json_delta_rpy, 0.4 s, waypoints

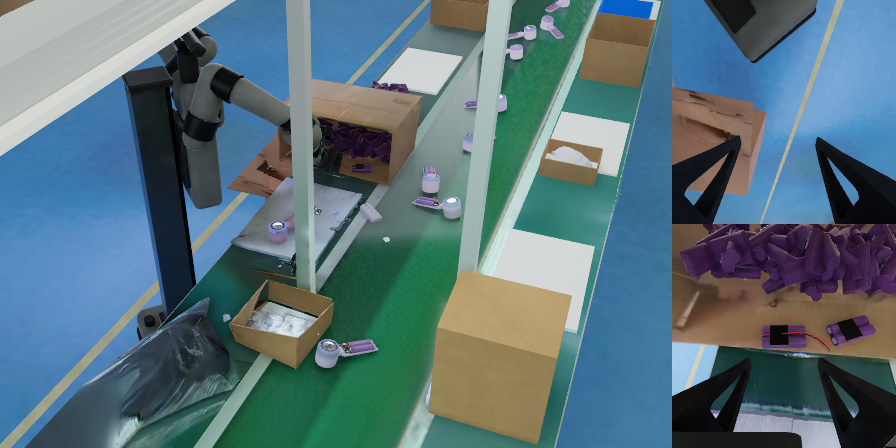R 468 4 44, 49 52 -70, 74 -68 1, 83. L 111 421 7, 0 1 -100, -82 57 0, 89. Base. Camera -431 -2119 1449, 33 74 -58, 92 -40 0

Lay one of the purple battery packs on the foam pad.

{"right": {"position": {"x": 6.9, "y": 5.7, "z": -6.0}, "rotation": {"roll": 0.0, "pitch": -0.2, "yaw": 0.2}, "grip": 0.94}, "left": {"position": {"x": 0.6, "y": -0.2, "z": 0.2}, "rotation": {"roll": 0.3, "pitch": -0.3, "yaw": 0.4}}, "base": {"forward": -0.1, "left": 0.0, "turn_left": 0.0}}
